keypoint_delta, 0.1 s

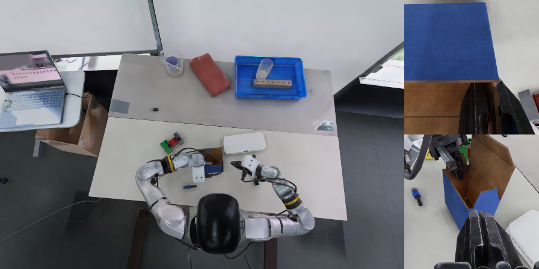R 140 930 188, -79 51 35, 40 0 91, 0. L -2 1004 215, 7 98 19, -100 8 -6, 3. Camera 1084, 1 95 32, 100 -1 0

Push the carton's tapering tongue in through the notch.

R475494497515508521519508518 L511497496499493523490496519
